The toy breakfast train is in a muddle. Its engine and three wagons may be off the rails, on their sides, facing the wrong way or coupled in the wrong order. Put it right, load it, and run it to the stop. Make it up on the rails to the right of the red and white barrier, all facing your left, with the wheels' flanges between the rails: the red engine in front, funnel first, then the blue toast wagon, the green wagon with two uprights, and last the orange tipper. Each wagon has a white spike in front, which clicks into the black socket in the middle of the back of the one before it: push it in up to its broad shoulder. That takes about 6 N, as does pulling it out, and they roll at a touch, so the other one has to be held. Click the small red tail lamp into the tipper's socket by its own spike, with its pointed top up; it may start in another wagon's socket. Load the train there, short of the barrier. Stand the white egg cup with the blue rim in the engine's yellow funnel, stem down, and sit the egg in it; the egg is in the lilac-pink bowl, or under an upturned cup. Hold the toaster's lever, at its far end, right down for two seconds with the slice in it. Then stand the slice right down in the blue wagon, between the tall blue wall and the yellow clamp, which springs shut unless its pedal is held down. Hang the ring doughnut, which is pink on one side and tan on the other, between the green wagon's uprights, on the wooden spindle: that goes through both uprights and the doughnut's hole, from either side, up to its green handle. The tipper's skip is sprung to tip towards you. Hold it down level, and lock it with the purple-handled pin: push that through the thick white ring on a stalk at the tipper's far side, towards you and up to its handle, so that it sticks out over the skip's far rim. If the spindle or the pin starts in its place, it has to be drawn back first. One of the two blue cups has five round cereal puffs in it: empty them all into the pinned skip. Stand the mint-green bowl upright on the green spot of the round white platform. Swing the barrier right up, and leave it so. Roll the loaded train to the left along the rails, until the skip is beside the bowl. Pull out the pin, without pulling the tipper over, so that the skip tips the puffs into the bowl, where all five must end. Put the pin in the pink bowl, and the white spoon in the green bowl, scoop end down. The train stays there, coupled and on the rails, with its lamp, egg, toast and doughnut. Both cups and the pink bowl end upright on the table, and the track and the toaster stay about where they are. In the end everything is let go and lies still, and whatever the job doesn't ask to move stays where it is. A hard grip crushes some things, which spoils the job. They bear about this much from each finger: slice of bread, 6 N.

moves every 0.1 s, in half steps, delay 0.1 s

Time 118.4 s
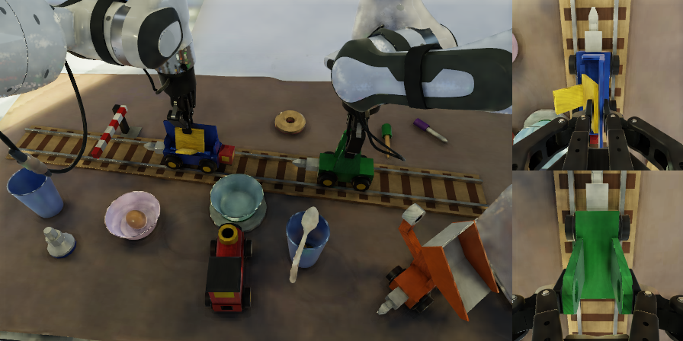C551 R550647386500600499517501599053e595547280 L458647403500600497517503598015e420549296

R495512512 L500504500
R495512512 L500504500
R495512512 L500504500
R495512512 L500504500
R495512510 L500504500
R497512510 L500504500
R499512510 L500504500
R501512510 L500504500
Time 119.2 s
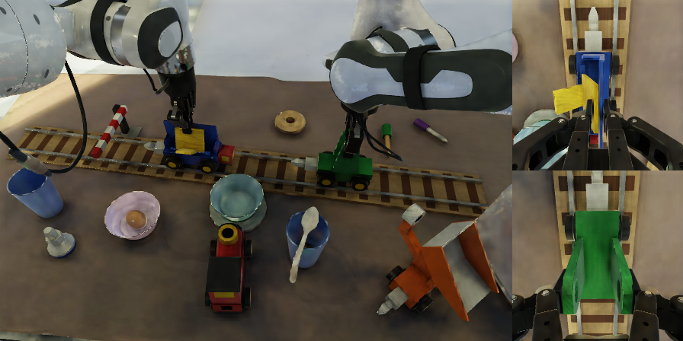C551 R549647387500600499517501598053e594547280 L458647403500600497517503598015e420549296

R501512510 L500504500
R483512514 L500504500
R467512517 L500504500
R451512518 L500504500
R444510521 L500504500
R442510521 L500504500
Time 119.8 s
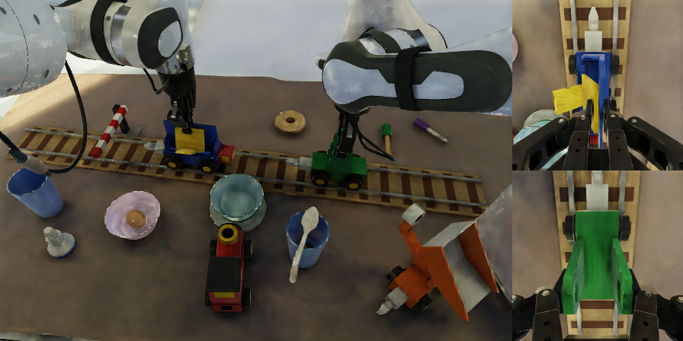C551 R544647387500600500517500599053e593548281 L458647403500600497517503598015e420549296

R444510523 L500504500
R464510519 L500504500
R469508519 L500504500
R475508518 L500504500
R477508516 L500504500
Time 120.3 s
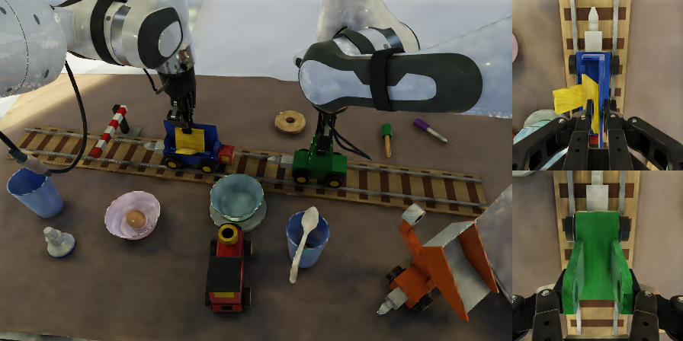C551 R534647389499600500517500599053e590551285 L458647403500600497517503598015e420549296

R481508516 L500504500
R485508515 L500504500
R487508515 L500504500
R489508515 L500504500
R489508515 L500504500
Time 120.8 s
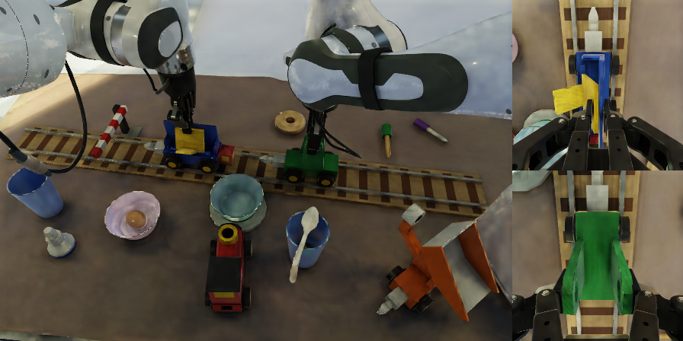C551 R529647390499600500517500599053e588553287 L458647403500600497517503598015e420549296

R487508515 L500504500
R491508513 L500504500
R497508512 L500504500
R503508512 L500504500
R507508511 L500504500
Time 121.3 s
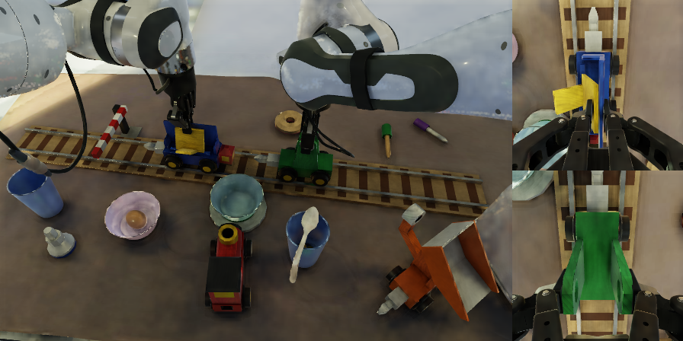C551 R527647390499600500517500599053e587554288 L458647403499600497517503598015e420549296

R509508511 L500504500
R509508511 L500504500
R509508511 L500504500
R509508511 L500504500
R509508511 L500504500
R505506506500500498523 L500504500
R500502500500500500523 L500504500
R500502500500500500523 L500504500
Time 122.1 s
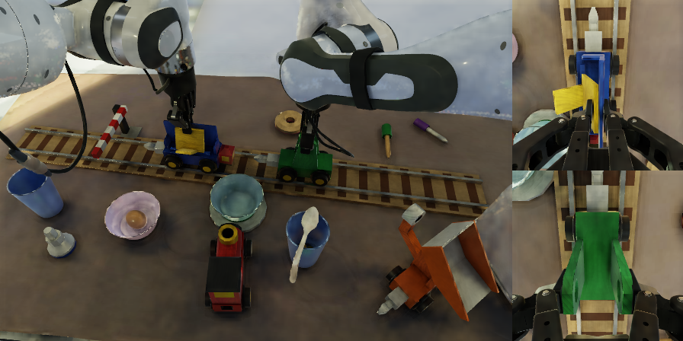C551 R526647390499600500517500599056e587554288 L458647403499600497517503598015e420549296

R500502498498500500517 L500504500
R501484494496500500505 L500504500
R501466492 L500504500
R505440490 L500504500
R508420481 L500504500
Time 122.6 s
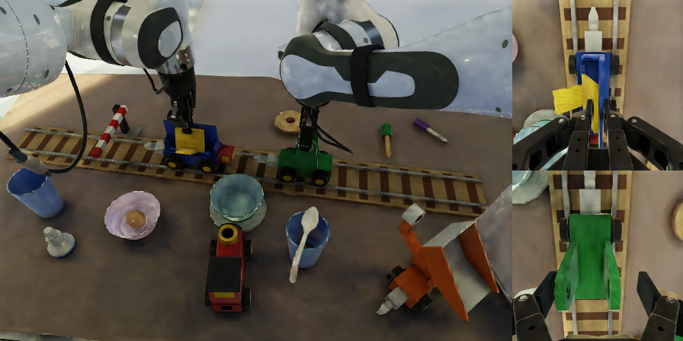C551 R526644393498600502517498598076e587554288 L458647403499600497517503598015e420549296

R523402460494506499500 L500504500
R537388443494512501500 L500504500
R559380415494522501500 L500504500
R577380389494528503500 L500504500
R593394364492534505500 L500504500
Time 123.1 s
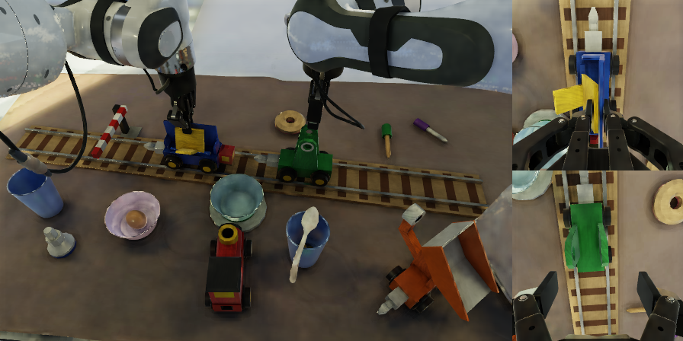C551 R531626391500600504524496597076e589549282 L458647403499600497517503598015e420549296

R603412347492536505500 L500504500
R614440334492538505500 L500504500
R620462327494538505500 L500504500
R623488321495538506500 L500504500
R623504321495538506500 L500504500
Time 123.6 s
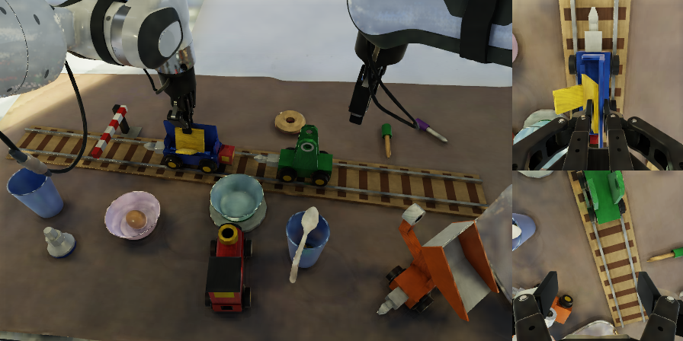C551 R549609373499600505545496589076e595538258 L458647403499600497517503598015e420549296

R621520323497538506500 L500504500
R616530327499538508500 L500504500
R610546334499538510500 L500504500
R608556338501540510500 L500504500
R599568349503538510500 L500504500
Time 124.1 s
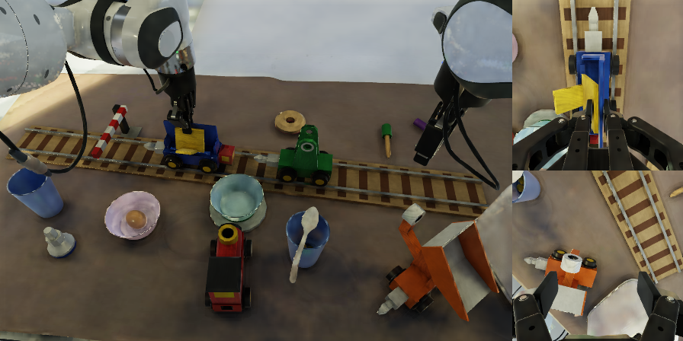C551 R572610348500600503564497577076e600536229 L458647403499600497517503598015e420549296

R590576358503536510500 L500504500
R573578373503532510500 L500504500
R561576388503528512500 L500504500
R544566408503524512500 L500504500
R533556423503520510500 L500504500
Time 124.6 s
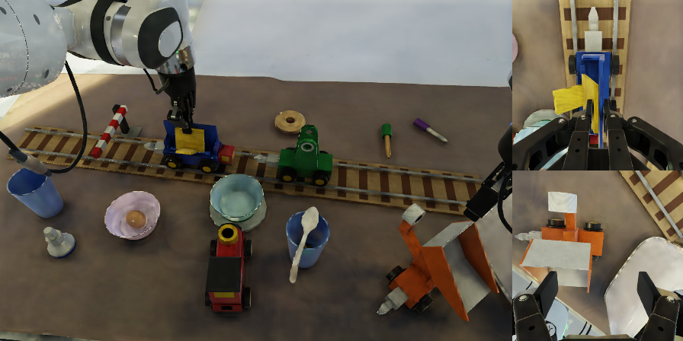C551 R589621329500600504578497562076e601542207 L458647403499600497517503598015e420549296

R515540442503514510500 L500504500
R502526458503510508500 L500504500
R495516468503506508500 L500504500
R492512473501504508500 L500504500
R492512475501504508500 L500504500
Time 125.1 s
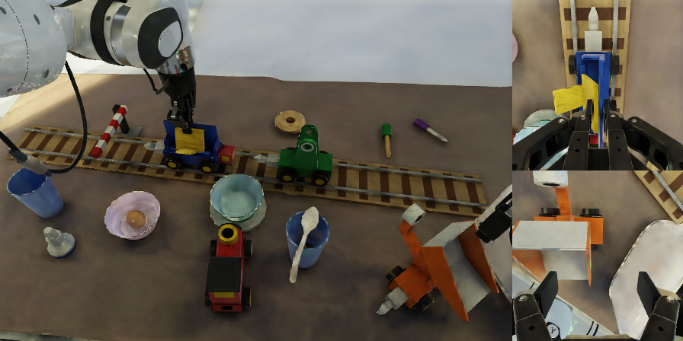C551 R593626324500600505581497558076e601545200 L458647403499600497517503598015e420549296

R492512475501504508500 L500504500
R492512475501504508500 L500504500
R492512475501504508500 L500504500
R492512475501504508500 L500504500
R496510476501502506500 L500504500
R498506482 L500504500
R499502488 L500504500
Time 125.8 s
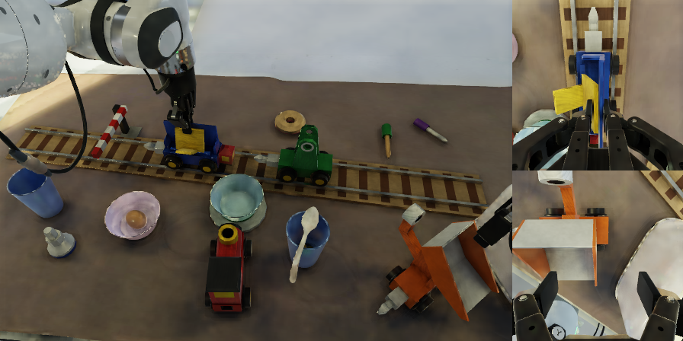C551 R593627322497600505583500556076e600546199 L458647403499600497517503598015e420549296

R497500494 L500504500
R498502496 L500504500
L500504500
L500504500
L500504500
L500504500
L500504500
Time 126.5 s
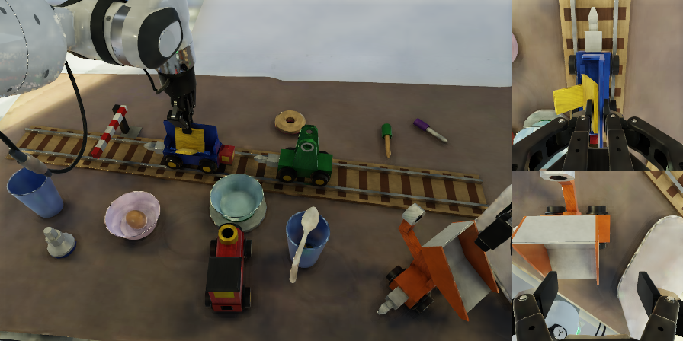C551 R593627321496600506583500556076e600547197 L458647403499600497517503598015e420549296

L500504500
R500514500500500500460 L500504500
R498530502500500500460 L500504500
R498544502500500500460 L500504500
R498552504500500500473 L500504500
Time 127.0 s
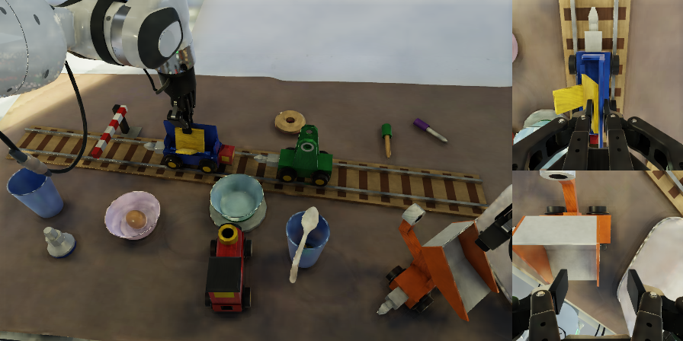C551 R592629321496600506583500556051e599547197 L458647403499600497517503598015e420549296

R498540504498500500488 L500504500
R496536504 L500504500
R495532506 L500504500
R493530509 L500504500
R493526511 L500504500
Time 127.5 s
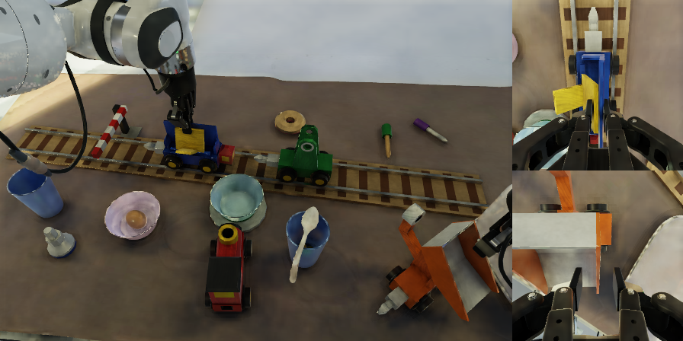C551 R593636320497600507583499556032e599547197 L458647403499600497517503598015e420549296

R493526511 L500504500
R493526511 L500504500
R491528511 L500504500
R491528513 L500504500
R491526513 L500504500
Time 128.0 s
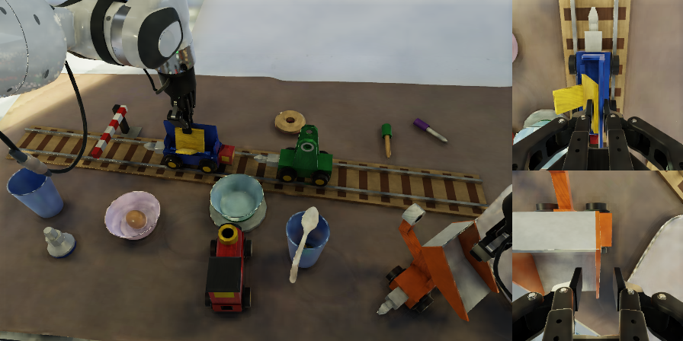C551 R593639320497600507583498556032e599547197 L458647403499600497517503598015e420549296

R491522511 L500504500
R491516511 L500504500
R491512511 L500504500
R491510511 L500504500
R491510511 L500504500
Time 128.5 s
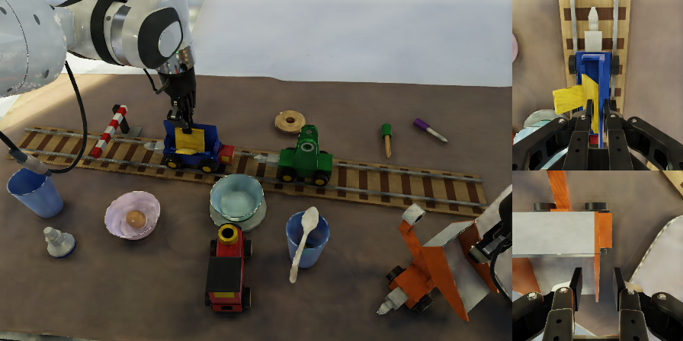C551 R593641320497600507583499556032e599546199 L458647403499600497517503598015e420549296

R491510511 L500504500
R491508509 L500504500
R491504509 L500504500
R491498507 L500504500
R491494507 L500504500
R492492505 L500504500
